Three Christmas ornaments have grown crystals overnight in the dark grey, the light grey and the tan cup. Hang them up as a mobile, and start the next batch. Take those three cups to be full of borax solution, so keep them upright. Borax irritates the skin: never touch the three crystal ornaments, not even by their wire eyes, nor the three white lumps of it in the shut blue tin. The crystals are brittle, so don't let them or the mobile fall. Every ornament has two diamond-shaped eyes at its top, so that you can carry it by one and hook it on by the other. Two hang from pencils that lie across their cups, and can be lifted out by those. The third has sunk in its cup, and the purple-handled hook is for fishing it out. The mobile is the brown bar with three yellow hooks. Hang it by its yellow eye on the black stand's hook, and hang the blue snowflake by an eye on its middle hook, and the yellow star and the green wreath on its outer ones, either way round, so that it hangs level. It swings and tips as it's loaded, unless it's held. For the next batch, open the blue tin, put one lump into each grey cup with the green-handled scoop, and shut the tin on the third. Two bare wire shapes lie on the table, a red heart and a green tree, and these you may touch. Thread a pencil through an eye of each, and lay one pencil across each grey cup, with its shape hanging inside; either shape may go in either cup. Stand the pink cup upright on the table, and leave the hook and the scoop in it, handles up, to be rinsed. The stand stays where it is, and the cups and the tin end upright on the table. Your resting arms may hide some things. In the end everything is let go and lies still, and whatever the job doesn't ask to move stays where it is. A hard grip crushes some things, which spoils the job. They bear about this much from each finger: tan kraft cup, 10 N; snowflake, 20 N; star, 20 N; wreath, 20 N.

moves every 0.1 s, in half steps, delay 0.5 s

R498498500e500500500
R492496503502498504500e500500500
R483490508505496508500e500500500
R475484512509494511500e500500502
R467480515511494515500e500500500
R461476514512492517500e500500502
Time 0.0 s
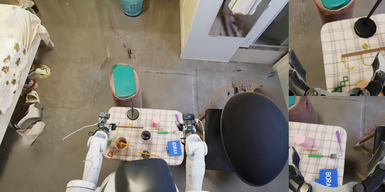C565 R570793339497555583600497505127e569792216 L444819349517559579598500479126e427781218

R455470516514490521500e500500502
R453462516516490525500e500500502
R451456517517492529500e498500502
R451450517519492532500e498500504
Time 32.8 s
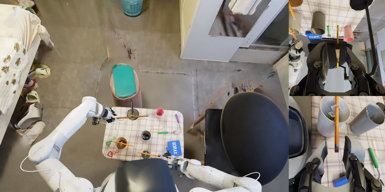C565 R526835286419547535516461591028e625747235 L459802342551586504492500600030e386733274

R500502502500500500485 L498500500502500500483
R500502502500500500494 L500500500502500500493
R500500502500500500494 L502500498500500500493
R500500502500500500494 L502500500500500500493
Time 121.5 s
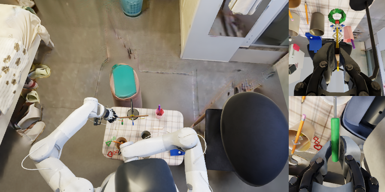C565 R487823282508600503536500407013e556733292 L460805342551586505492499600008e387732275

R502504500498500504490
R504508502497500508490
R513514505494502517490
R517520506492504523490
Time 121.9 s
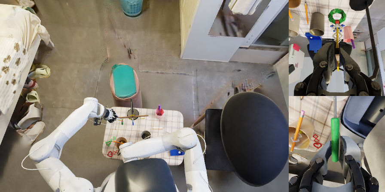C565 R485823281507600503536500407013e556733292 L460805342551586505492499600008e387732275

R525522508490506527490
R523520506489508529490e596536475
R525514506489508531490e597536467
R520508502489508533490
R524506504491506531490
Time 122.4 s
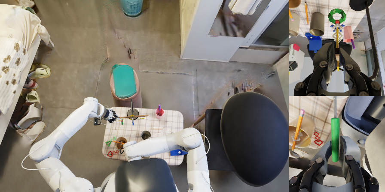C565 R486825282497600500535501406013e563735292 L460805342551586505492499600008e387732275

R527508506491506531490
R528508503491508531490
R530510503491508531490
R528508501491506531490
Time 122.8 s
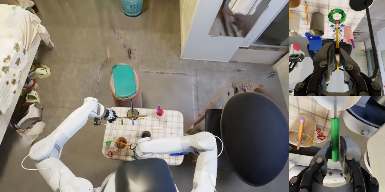C565 R489828285474596494530502405013e581740287 L460805342551586505492499600008e387732275

R528506503491508531490
R522504504493506529490e542520454
R520504502492504525490e530520459
R510500503494504519490
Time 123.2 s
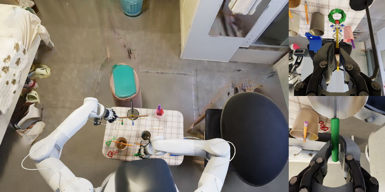C565 R493828286451587491525504403013e597742278 L460805342551586505492499600008e387732275

R508500503497502512490
R502486500
R502476500500500498490
R496448498502500496490
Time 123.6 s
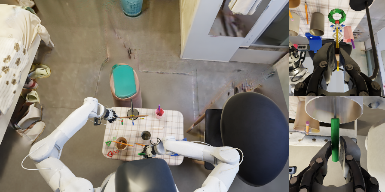C565 R497828287432573488521504402013e607745269 L460805342551586505492499600008e387732275

R492428501501500494490
R490420501501500494490
R490420501504498496490
R494440501
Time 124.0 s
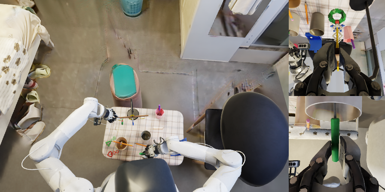C565 R499827287427568488519503402013e610746266 L460805342551586505492499600008e387732275

R496456502504500498490e506492497
R500480502
R496490500
hold
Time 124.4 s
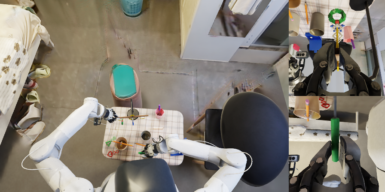C565 R498813286431571488519502402013e611741267 L460805342551586505492499600008e387732275

hold
hold
R505498508500504500490
R508496519500510502490
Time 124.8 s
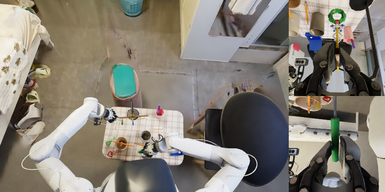C565 R497806287432572489520504402013e613738266 L460805342551586505492499600008e387732275

R516494543502520502490
R522490558502526504490
R526490568505530506490
R529490570505532506490
R520494546502522502490
R521494548502524504490
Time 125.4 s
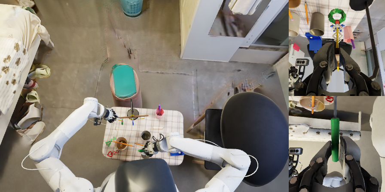C565 R498805290431572493514504401013e614738265 L460805342551586505492499600008e387732275

R524494562505532506490
R520498542502522504490
R518496539502520504490e505514486
R525496556505530506490e504518484
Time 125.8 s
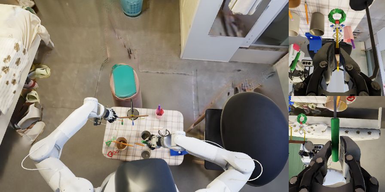C565 R503803303429570510493507400013e617737261 L460805342551586505492499600008e387732275

R532498563505538506490
R530500559503536506490
R527500554503534508490
R529502556505536506490
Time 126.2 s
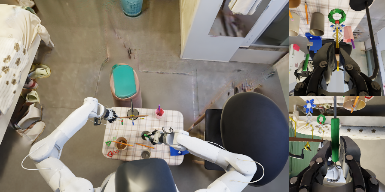C565 R506802313430567524476509403013e618738259 L460805342551586505492499600008e387732275

R529504554505536506490
R525504554505536508490
R525506554503536508490
R525506556503534508490
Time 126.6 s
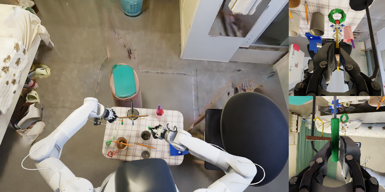C565 R512802326436563543451510413013e618741257 L460805342551586505492499600008e387732275

R528506560505534508490e481534508
R528508562505536508490e475540508
R526510564503536508490
R524508566503534508490
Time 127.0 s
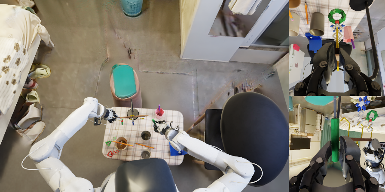C565 R518802338448559562429510430013e617744257 L460805342551586505492499600008e387732275

R516504543503520506490
R516508541502520504490
R524512558503528506490
R514508543503520506490e468536505
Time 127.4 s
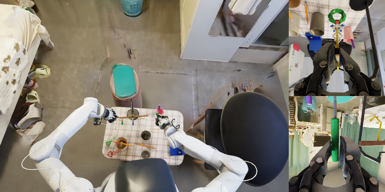C565 R525803351463554575413507452013e613750259 L460805342551586505492499600008e387732275

R515518533500516504490e470538497
R515536535500518504490
R511552527500514502490
R507562513500508502490
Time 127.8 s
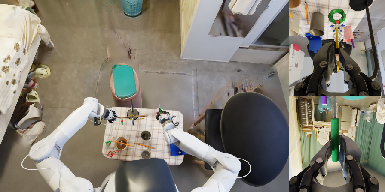C565 R529804362476551582405504469013e607755262 L460805342551586505492499600008e387732275

R504566504
R502560500
R500548498e481528488
R500538500e483524488
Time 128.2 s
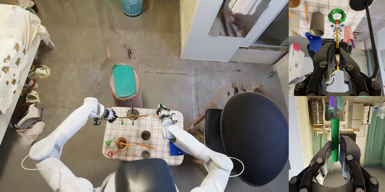C565 R532809370485549586402502481013e601761263 L460805342551586505492499600008e387732275

R502534500
R502526500
R502518500
R500516500
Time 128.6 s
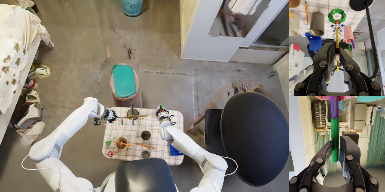C565 R532820371486549586401501484013e596767263 L460805342551586505492499600008e387732275

R500512500
R498512500
R498512502
R500514500
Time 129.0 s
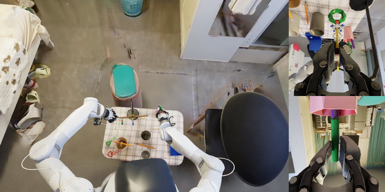C565 R533826371486550586401501484013e593770261 L460805342551586505492499600008e387732275

R500510500500500498520
R500504500500500500520
R498500500500498500516
hold
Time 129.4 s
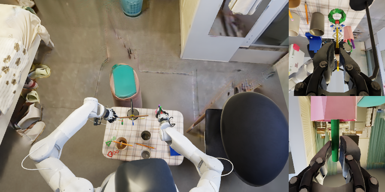C565 R532829371486550586401501484013e592771261 L460805342551586505492499600008e387732275

hold
hold
hold
hold
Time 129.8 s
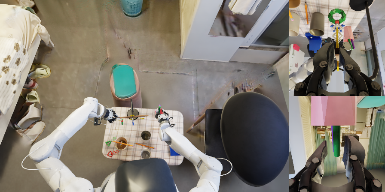C565 R532830371486550586401501484030e592771261 L460805342551586505492499600008e387732275

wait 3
R501494490
R502490482
R505482467500498498500
R508476455500496498500
R512476459503486494500
R513480465505478489500
R520488478505474487500
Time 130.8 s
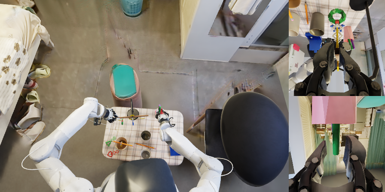C565 R533830370486550586401501483031e593771260 L460805342551586505492499600008e387732275

R521490488507470485500
R527492491508468483500
R527494489508468483500
R527496489508468481496e529478483
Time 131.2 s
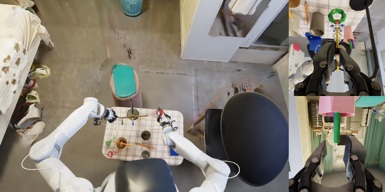C565 R535825362482549585403505477031e601767256 L460805342551586505492499600008e387732275

R527496489508468481500e525480484
R529496493508470483495
R529496493508470483500
R528498493508468483500
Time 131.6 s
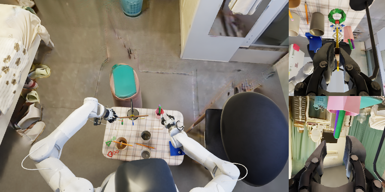C565 R539824359468548582412517456031e609761253 L460805342551586505492499600008e387732275

R529496493508468483500
R530496495508470483500
R530496497508470483500
R528496497508470481500
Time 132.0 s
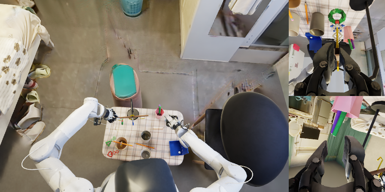C565 R543823356455548575429531437027e614756251 L460805342551586505492499600008e387732275

R530496497508470481500
R526496498508468483495
R528496499508468483495
R526496500510470483495
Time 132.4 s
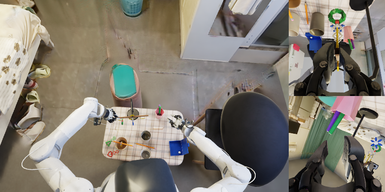C565 R548823354443550565451543424026e617752251 L460805342551586505492499600008e387732275

R526496500510470483500
R526498498508468483500
R526496498508470481500
R526496498508470481500
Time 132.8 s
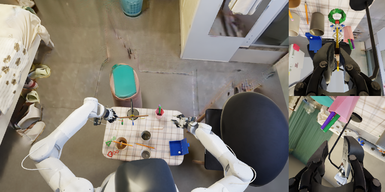C565 R554823352436555554477553418023e618748253 L460805342551586505492499600008e387732275

R524498494508468483500
R524500494508472483495
R521500492507476485495
R513500493505480489500
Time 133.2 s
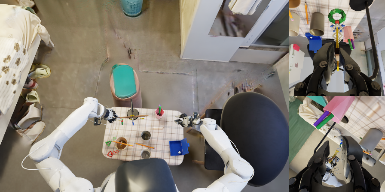C565 R559823350432560542504560420020e617745257 L460805342551586505492499600008e387732275

R512500495505484491500
R509502493503486494500
R509502493503488494500e498504500
R509502493503488492500e500502500
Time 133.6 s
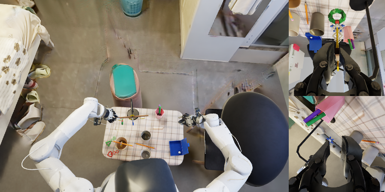C565 R565823348432567530529562427018e616742260 L460805342551586505492499600008e387732275

R507500493504488496500
R504498496504492498500
hold
hold
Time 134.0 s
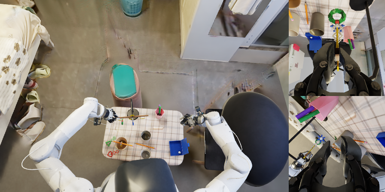C565 R568824346434571524542562433016e615741262 L460805342551586505492499600008e387732275

hold
hold
R511504487503486492500
R522510476506472483500
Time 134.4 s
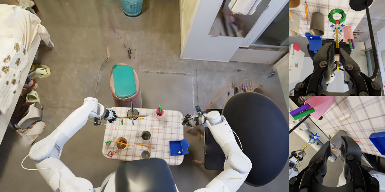C565 R569824345435573522548561437016e615741262 L460805342551586505492499600008e387732275

R529510469508470481500
R531512463508470481500
R530516455506468481494
R528518451506468481494
R529520445506470481500
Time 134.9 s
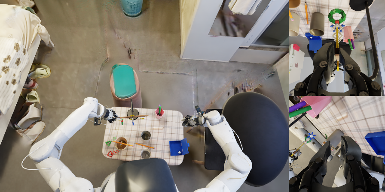C565 R571825343437575518555560442016e615740262 L460805342551586505492499600008e387732275

R528522439506470481500
R528522437506470483500
R524522437507470485500
R518516456505480489500
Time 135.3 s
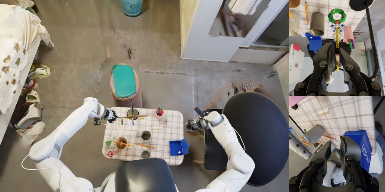C565 R578828335445583509575554461013e617737261 L460805342551586505492499600008e387732275

R514516455503482490500
R519522444505478487500
R515520448503482490500
R504512453503484490500
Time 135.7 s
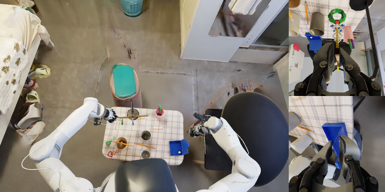C565 R585833323456590502588544482011e621735255 L460805342551586505492499600008e387732275

R496506454505484489500
R473494464501490494500
R452482480500496496500
R435478492
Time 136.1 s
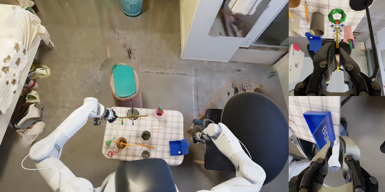C565 R589837313464593499593536497011e624733250 L460805342551586505492499600008e387732275

R427482497502498498500
R450490499
R445496497500496500500
R438504498500500496500
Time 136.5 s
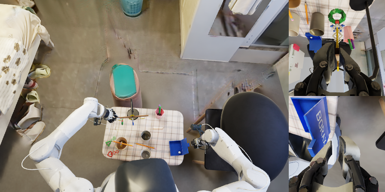C565 R587838305471596498596529506011e626732245 L460805342551586505492499600008e387732275

R441504495e490518519
R445514493500498498500e488522519
R439526494
R445520493
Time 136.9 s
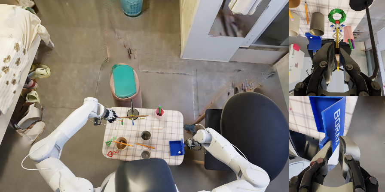C565 R576835304473596499596527507011e625732247 L460805342551586505492499600008e387732275

R457528494500498498500
R453540496500500496500
R451548493498500496500
R465548495
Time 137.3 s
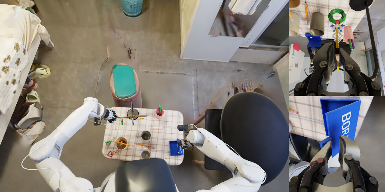C565 R565838304476597499597524507011e623735252 L460805342551586505492499600008e387732275

R478542496500500498500
R484536496
R489524495
R496516496498500498500
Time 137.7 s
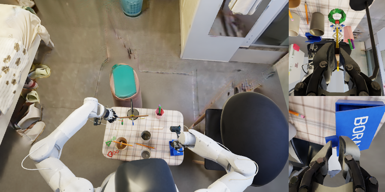C565 R555844303478597499597522508011e618739258 L460805342551586505492499600008e387732275

R498494498
R498474498
R498462500
R498460502
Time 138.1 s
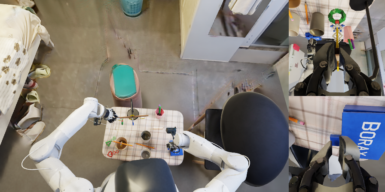C565 R551852303479598500597521508011e614744262 L460805342551586505492499600008e387732275

R498476502
R498492502
hold
hold
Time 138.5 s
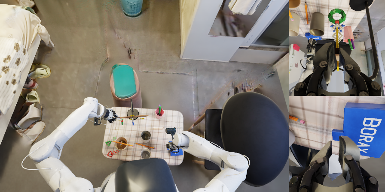C565 R550850302480598499598520508011e614744262 L460805342551586505492499600008e387732275

R488494497502498502500
R478488496504494504500
R455480496511486509500
R439472496515480513500
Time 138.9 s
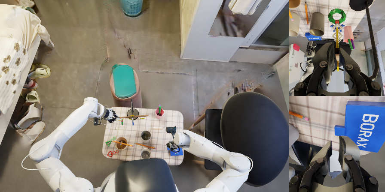C565 R550846303480598499598520508011e615742261 L460805342551586505492499600008e387732275

R429468493517478514500
R429468495519476514500
R449478495513482511500
R451480495513482511500
R441476495517476514500
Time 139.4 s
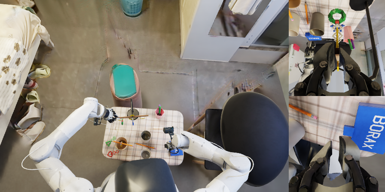C565 R544843302476597503596524516011e615741261 L460805342551586505492499600008e387732275

R435474494520472516500
R443476497519474514500
R452478499519474514505
R454480502520472516505
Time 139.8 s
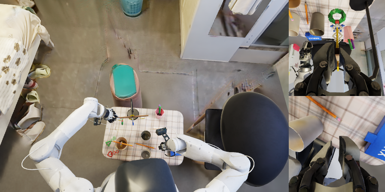C565 R532838301466594510590529532011e615741262 L460805342551586505492499600008e387732275

R462484506520474516506
R469488509519474514500
R473492509519474514505
R471494511521474514500
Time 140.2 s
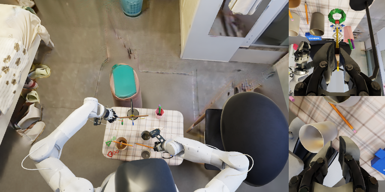C565 R520833302454587515578532553011e614742263 L460805342551586505492499600008e387732275

R469500509519474512505
R464506505519474512500
R452514502519474514505
R450518499517476512500
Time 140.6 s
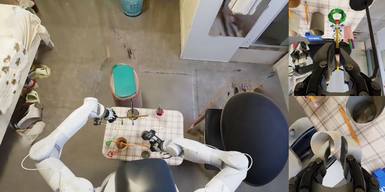C565 R511829303440578517561531573017e613742264 L460805342551586505492499600008e387732275

R466514497509486507500
R474514498507490505500
R472514499509490505500
R474516496506490503500
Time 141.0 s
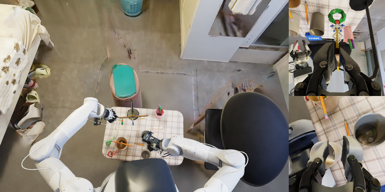C565 R503828305429569516542524587023e611743266 L460805342551586505492499600008e387732275

R480512496504492504500
R484510498504494502500
R488508497
R488506497502496502500
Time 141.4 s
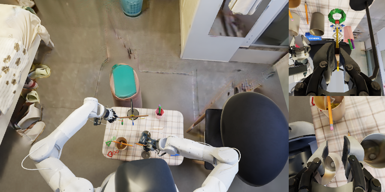C565 R496831305424563513531518593025e606747270 L460805342551586505492499600008e387732275

R488506499
R488508497502496502500
R488508497502494504500
R494508499
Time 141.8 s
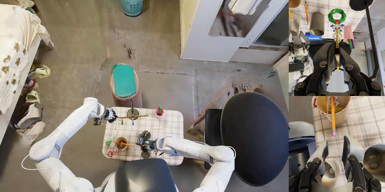C565 R492833305422561511526515595025e602749271 L460805342551586505492499600008e387732275

R498506500
hold
hold
hold
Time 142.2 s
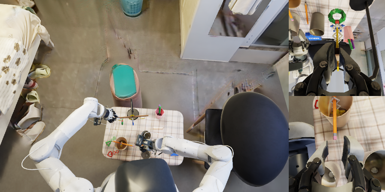C565 R489833305420560510523514596025e601750272 L460805342551586505492499600008e387732275

hold
R490508499
R480516500
R476520500
R478518502
R482514502
R486510501
